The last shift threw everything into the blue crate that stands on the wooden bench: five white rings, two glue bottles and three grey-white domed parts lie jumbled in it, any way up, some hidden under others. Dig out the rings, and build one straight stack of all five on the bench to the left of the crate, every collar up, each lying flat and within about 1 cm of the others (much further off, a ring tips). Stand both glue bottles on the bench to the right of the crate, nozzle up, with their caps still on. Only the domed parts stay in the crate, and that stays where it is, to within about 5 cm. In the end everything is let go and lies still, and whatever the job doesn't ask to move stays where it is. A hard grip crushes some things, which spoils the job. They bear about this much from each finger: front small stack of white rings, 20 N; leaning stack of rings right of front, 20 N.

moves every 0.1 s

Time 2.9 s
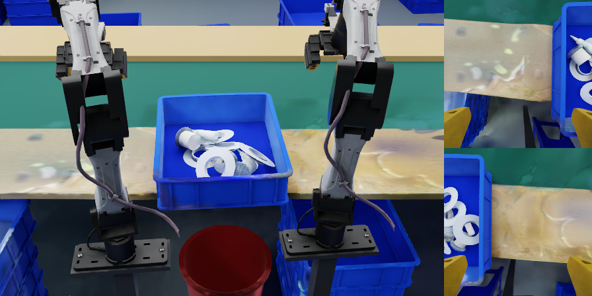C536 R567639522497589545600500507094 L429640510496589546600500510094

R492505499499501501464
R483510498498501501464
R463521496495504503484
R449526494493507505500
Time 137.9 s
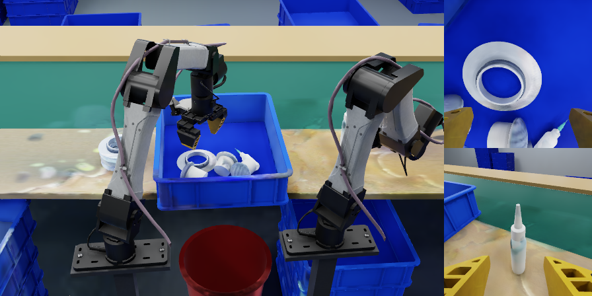C536 R594686536458521588590499544050 L488699534500600499557501582089

L501487504503500499500
L500495502
hold
hold
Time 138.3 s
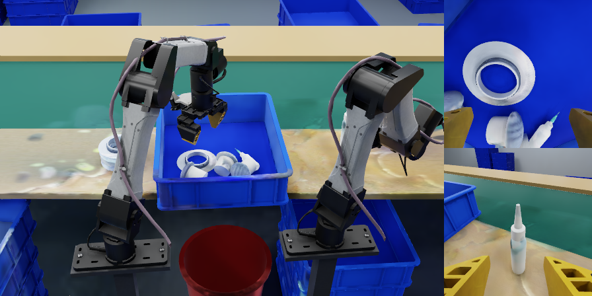C536 R594686536458521588590499544050 L488697535500600501557499582089

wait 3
L500502500
L499502499
L499502499
L500502499
L500502499
L500502499
L499502499
L499502499
L500502499
L500502499
L500502499
L498504497500503501500
L497505495500505501500
L493507489499511501500
L492506487499516501500
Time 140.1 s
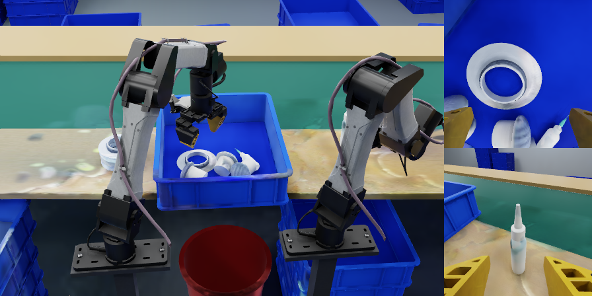C536 R594686536458521588590499544050 L487699532498600499562502579089

L491502485500520500500
L492498486502522500500
L492505488502521499500
L493514490502518500500
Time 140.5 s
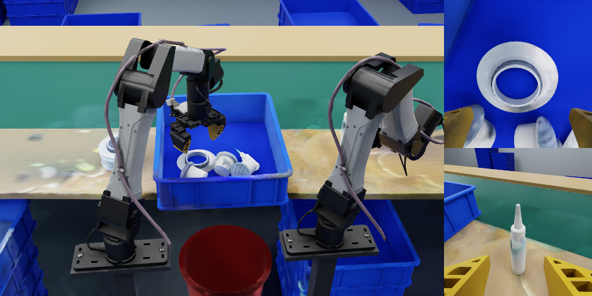C536 R594686536458521588590499544050 L485702529499600499576502565089

L495522492501513500500
L496524494500507500500
L497520496500504500500
L497520496
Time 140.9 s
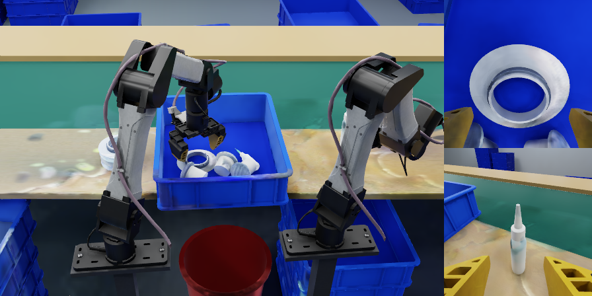C536 R594686536458521588590499544050 L484708528499600501581500559089

L497520496
L497520495
L496518495
L496517494497500501500
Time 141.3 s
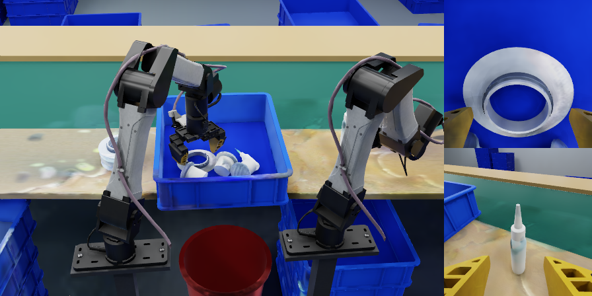C536 R594686536458521588590499544050 L484711528500600502581499558089

L496514495
L496512495
L497511495
L497511495
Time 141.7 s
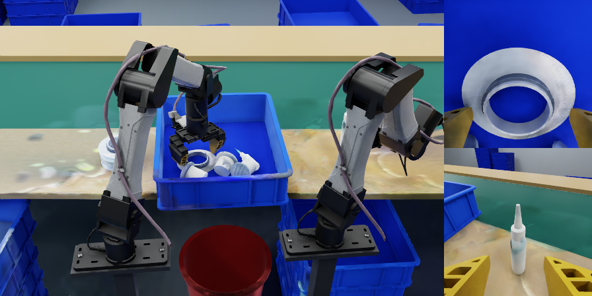C536 R594686536458521588590499544050 L484711528499600502581499558089

L497511495
L497509496
L498505498
L498504499
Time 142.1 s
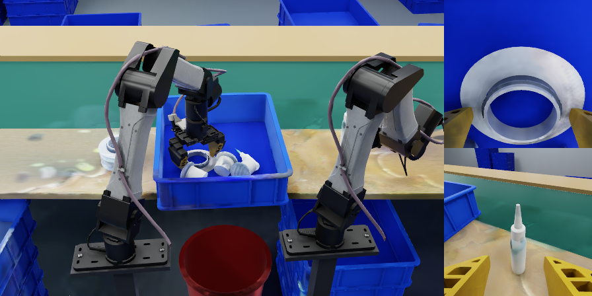C536 R594686536458521588590499544050 L484713527499600500582501558089

L498503499
L499503499
L498503499
L499503499
L498503499499500501495
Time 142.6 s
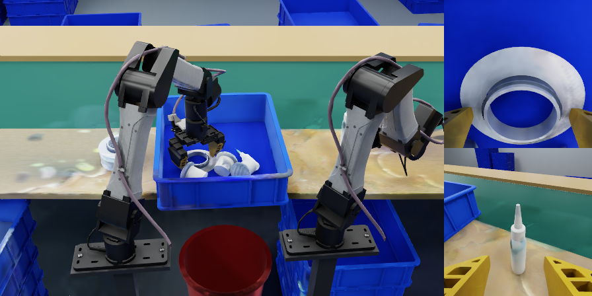C536 R594686536458521588590499544050 L484713527500600500582500558089

L497502500499500501495
L497502500499500501495
L497502499499500502495
L497502499499500502495
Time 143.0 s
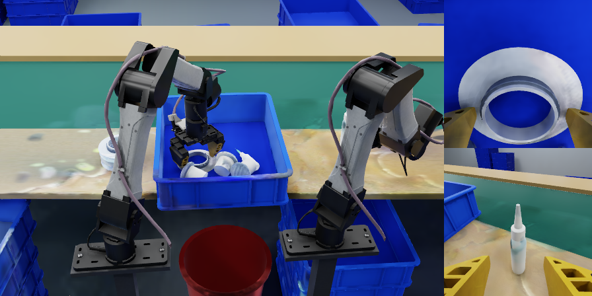C536 R594686536458521588590499544050 L484713527500600501582499558083

L496503499499500502495
L496502499499500502495
L496502499499500502495
L496503499499500502495
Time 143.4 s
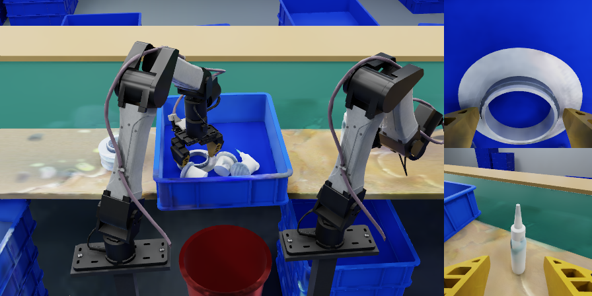C536 R594686536458521588590499544050 L484713527500600501582499558077

L496503498499500502495
L497503498499500502495
L497503498499500502495
L497503498499500502495
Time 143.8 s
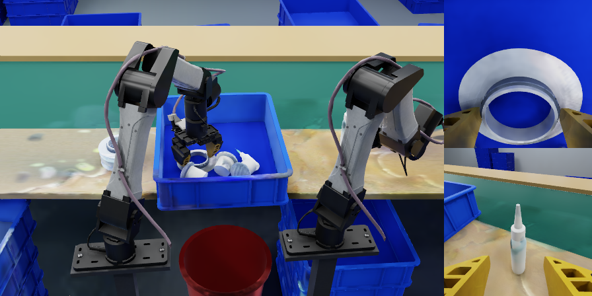C536 R594686536458521588590499544050 L484713527500600501582499558071

L497502498499500502495
L497503498499500502495
L497503498499500502495
L497502498
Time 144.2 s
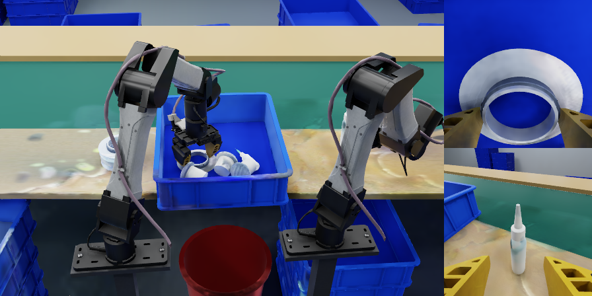C536 R594686536458521588590499544050 L484713527500600501582499558068

L497503498
L497502498499500502508
L497502498
L497502498
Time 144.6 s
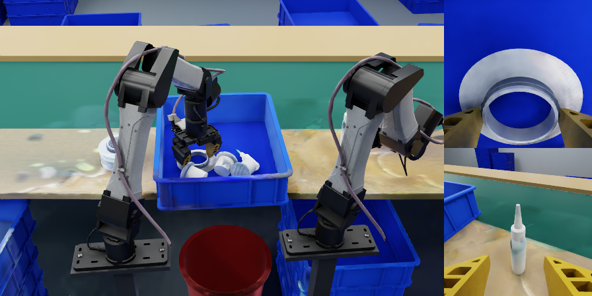C536 R594686536458521588590499544050 L484713527500600501582499558068

L498502499
L497502499
L497502499
L497502499
L498502499
L498502499
R492497501498499500495 L497499500
R484494501496499499495 L496496501
R470488503491499495495 L495487506
R457485504485498491495 L493477509
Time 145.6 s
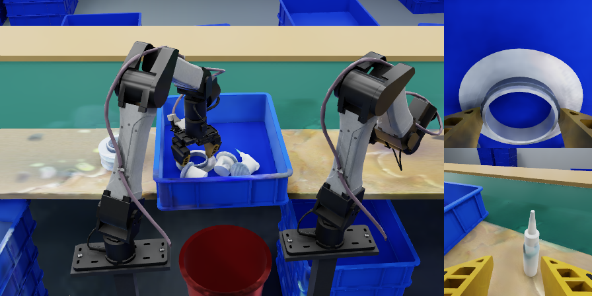C536 R586684535455528585589505546043 L483713526498600498582503558068

R451485505480497486495 L496454512
R455485507477498482495 L505432518505500498500
R461482512475498477495 L511418521508501496500
R463481514474499475500 L512414520510501495500
